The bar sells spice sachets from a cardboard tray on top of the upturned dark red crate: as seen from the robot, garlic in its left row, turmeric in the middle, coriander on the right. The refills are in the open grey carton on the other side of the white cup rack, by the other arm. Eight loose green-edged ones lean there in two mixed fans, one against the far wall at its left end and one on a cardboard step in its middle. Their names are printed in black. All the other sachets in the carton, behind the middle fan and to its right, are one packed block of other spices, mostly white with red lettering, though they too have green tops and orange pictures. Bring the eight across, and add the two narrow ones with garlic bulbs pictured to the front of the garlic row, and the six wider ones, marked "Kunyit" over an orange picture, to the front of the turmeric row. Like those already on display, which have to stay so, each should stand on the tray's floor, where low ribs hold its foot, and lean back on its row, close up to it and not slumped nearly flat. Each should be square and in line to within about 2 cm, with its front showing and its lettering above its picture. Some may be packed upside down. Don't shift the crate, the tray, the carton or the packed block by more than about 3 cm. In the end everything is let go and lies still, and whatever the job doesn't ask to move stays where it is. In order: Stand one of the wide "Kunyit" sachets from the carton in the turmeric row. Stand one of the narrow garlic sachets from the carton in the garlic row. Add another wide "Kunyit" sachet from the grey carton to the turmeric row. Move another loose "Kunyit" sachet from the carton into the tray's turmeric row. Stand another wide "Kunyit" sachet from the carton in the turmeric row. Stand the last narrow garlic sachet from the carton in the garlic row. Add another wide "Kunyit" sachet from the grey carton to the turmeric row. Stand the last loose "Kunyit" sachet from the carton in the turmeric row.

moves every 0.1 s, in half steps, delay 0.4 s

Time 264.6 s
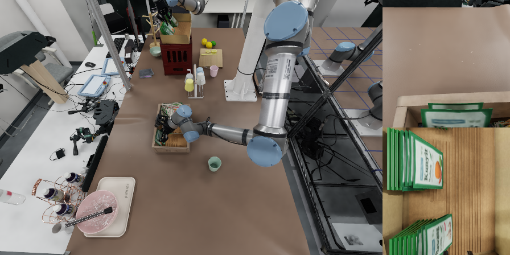C556 R457651596535594499594465498025 L448733388444583501503500600075

R498486500 L504452498
R498486500 L504452500
R498486502 L502452500
R498488502 L502458500
R498488502 L502462498
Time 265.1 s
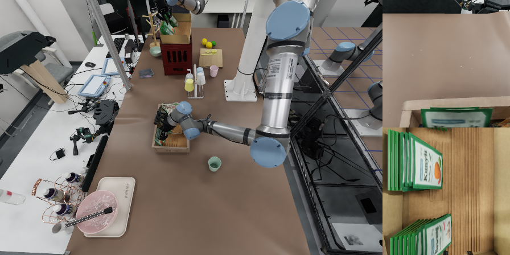C556 R457650596535594499594465498025 L448726388444583501503500600075

R498488502 L502464498
R498490502 L502466498
R498490500 L502468498
R498490500 L502470498
R498490500 L502474498
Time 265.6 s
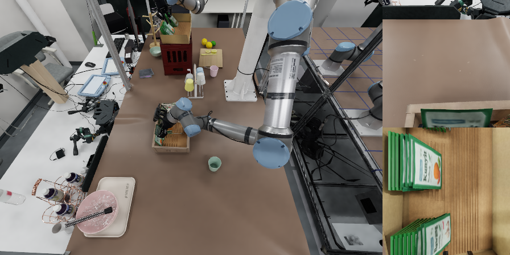C556 R457649596535594499594465498025 L448719388444583501503500600075

R498490502 L502476498
R498492502 L502478498
R498492502 L502480498
R498492502 L502482498
R498492500 L502484498
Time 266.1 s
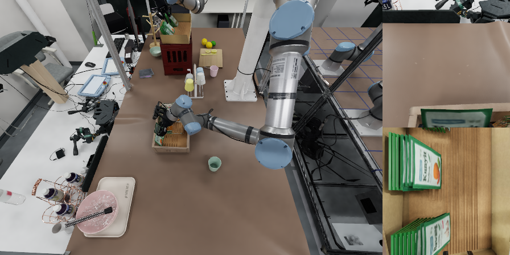C556 R457648596535594499594465498025 L448715388444583501503500600075

R498492500 L502486498
R498492500 L502486500
R498494502 L502488500
R498494502 L502488500
R498494502 L502490498
